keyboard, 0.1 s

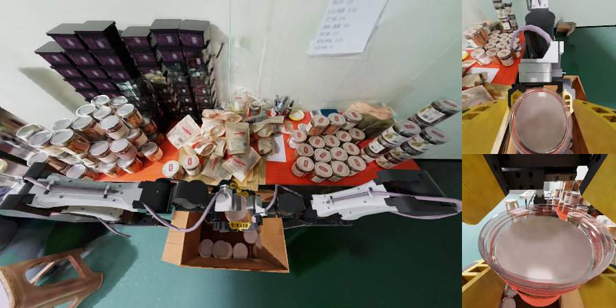R 24 554 89, -98 20 0, 0 -2 100, 80. L 23 483 92, 88 47 1, 0 2 -100, 93. Camera 974, 0 86 51, 100 0 0

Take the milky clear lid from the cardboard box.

R> x41 L> d1 f2 l5
